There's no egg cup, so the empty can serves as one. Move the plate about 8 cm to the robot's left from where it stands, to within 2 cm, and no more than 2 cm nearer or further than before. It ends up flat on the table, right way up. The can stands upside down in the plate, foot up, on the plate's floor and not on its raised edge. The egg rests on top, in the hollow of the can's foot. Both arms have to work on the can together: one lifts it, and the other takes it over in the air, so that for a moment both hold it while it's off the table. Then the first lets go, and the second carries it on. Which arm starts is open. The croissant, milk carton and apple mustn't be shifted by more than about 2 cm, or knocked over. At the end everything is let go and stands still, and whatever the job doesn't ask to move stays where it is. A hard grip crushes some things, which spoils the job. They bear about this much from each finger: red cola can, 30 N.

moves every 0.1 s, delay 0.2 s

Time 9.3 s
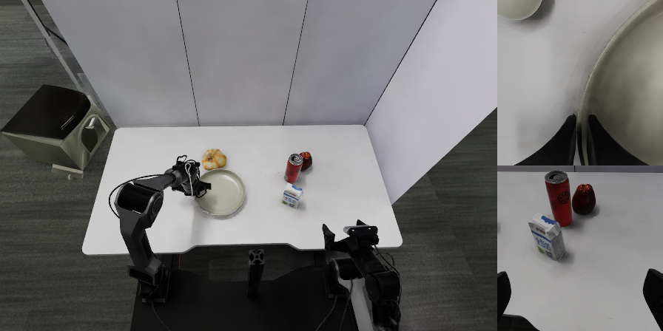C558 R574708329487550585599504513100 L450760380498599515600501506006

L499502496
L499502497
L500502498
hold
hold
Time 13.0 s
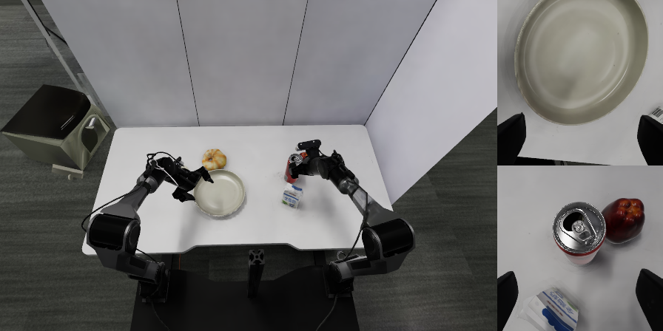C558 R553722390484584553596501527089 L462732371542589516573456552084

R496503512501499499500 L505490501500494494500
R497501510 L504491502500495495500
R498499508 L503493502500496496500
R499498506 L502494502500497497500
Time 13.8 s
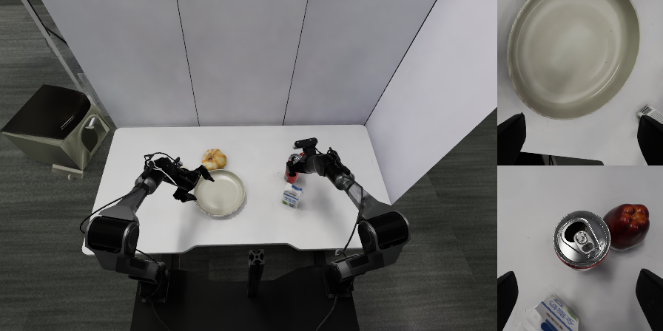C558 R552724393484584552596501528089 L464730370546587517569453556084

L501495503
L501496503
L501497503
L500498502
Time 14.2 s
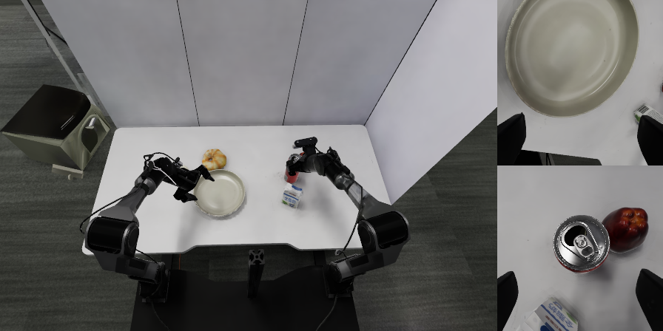C558 R552724394484584553596500528089 L464729370547587517567452557084

hold
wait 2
R500506503500500500495
R500511507499501500495
R499520513499501500494
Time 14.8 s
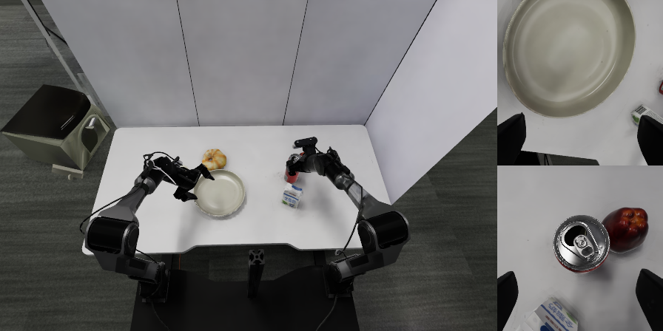C558 R552724394484583553596500528087 L464729371547587518567452557084

R499525516499501500494
R500522515500501500494
R500518514501501500495
R500515512
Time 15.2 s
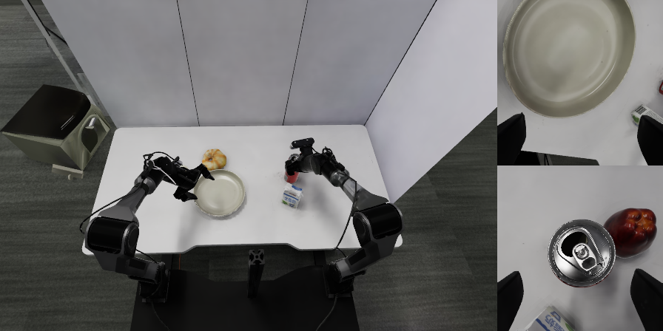C558 R551732398485584552596500528078 L464729371547587518567452557084

R500513511
R500511509
R501509508
R501506506
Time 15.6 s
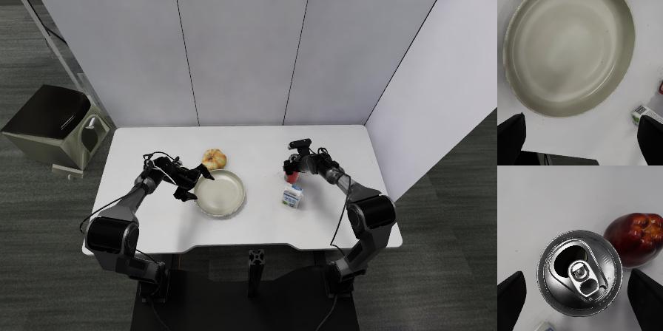C558 R550736401485584552596500528076 L464729371547587518567452557084

R501505505
R501505505
R501506506
R501506505
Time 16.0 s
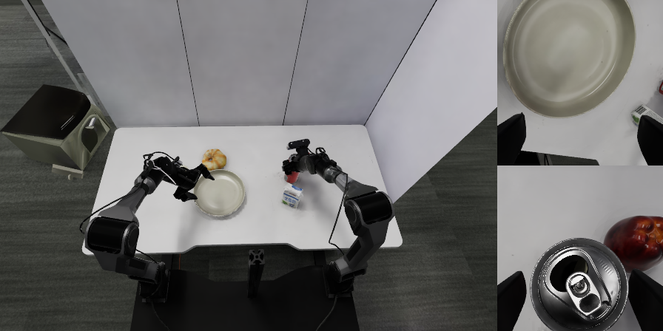C558 R550739403485584552596500528076 L464729371547587518567452557084

R502504503500501500495
R502501502500501500495
R502500501500501500494
R502499501500501500494
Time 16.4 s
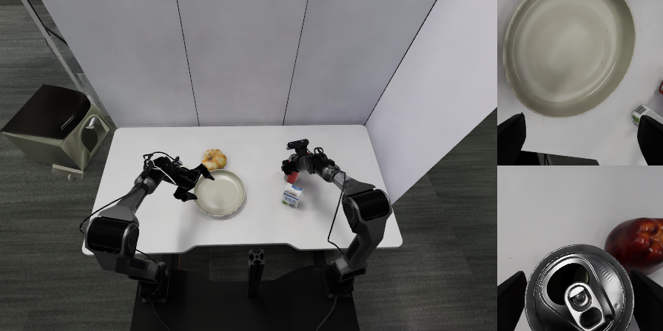C558 R549741404485584552596500528071 L464729371547587518567452557084

R502500500500500500494
R502500500500500500494
R502500500500500500494
R501500500500500500494
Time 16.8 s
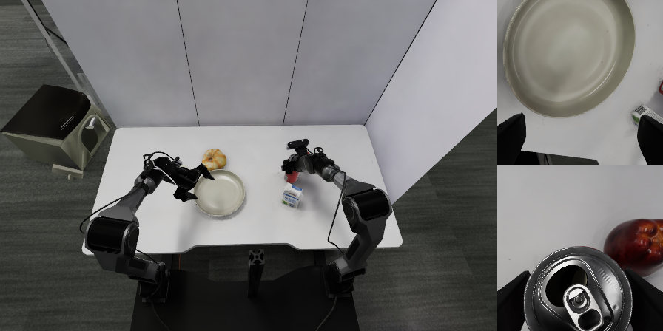C558 R549740404485584552596500527064 L464729371547587518567452557084

R500500500500500500494
R500500500500500500494
R500500500500500500495
hold
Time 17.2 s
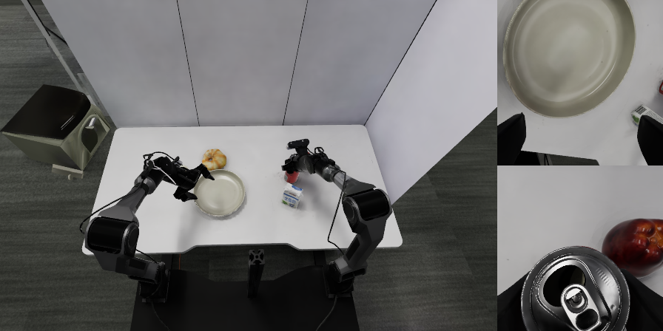C558 R550740404485584552596500527057 L464729371547587518567452557084

hold
R500500500500500500507
hold
hold
hold
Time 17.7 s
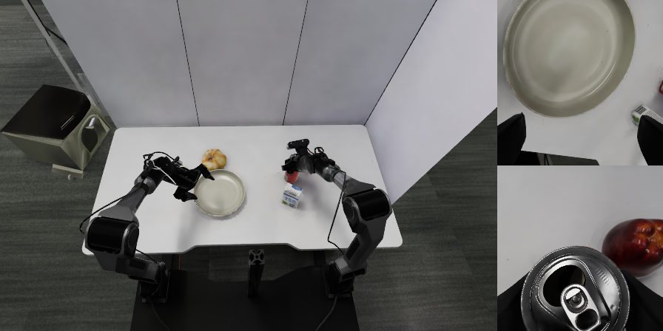C558 R550740404485584552596500527056 L464729371547587518567452557084

R500492500 L501499500500499499500
R500485500 L502498500
R497475497498502503500 L503496500500498497500
R494467495496503506500 L503494499500497496500
R488470491493507512500 L505491499500495494500
R483476487490509516500 L505490498500495493500
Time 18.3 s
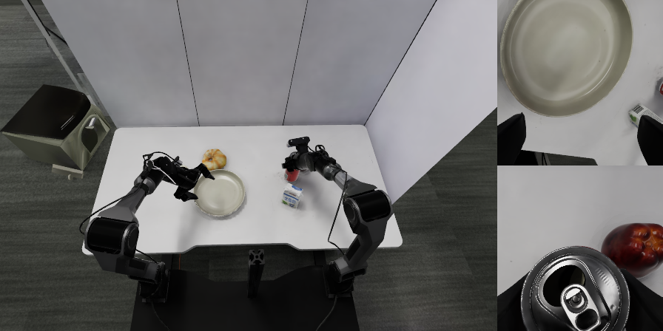C558 R549735405484584552597502526056 L465727371549585519565450558084

R481482485488510518500 L506490497499494492500
R479484484487511520500 L506490496498493492500
R479484484487512520500 L507490496497493491500
R478483485487512520500 L507490496497493491500
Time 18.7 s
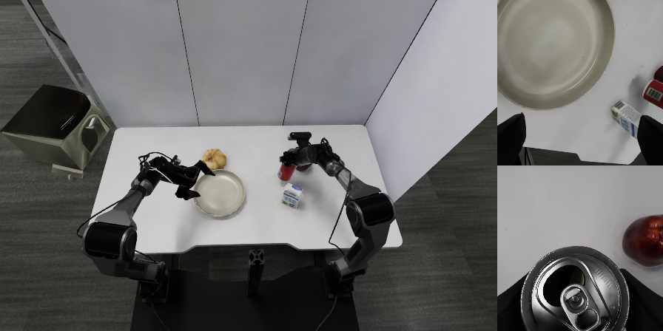C558 R544729401475586544597521515056 L467723372554581524557444560084

R478482485487512520500 L507490496498494490500
R478482485488512521500 L506489495498494490500
R478482484488512521500 L506489495497494490500
R478482485487512521500 L506488496497494490500
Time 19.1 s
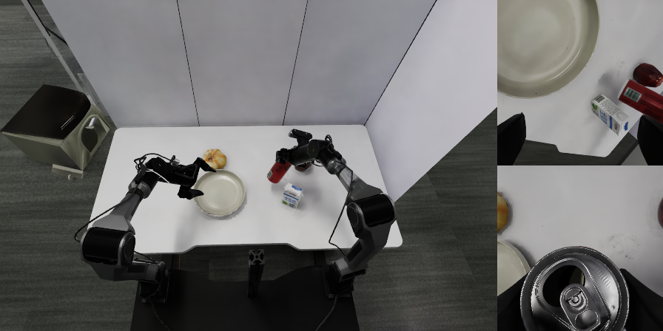C558 R537725397462585537591542498056 L469718372561575528546439565084

R478483484487511520500 L506488496497494490500
R478483484487511520500 L506488496498494490500
R478482484487511521500 L505488496498494490500
R478483483487511521500 L505488497498494490500
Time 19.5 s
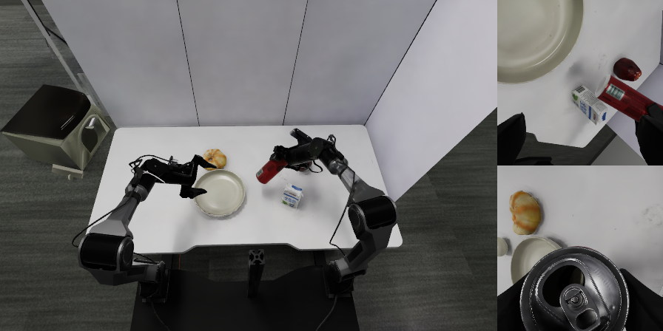C558 R530720394449580533579558480056 L471712371566568531534435568084

R478485482486511521500 L505487497498494490500
R478486482486510520500 L505487497497495489500
R477486481486510520500 L504487497497495489500
R476485481486510521500 L504487497498495489500
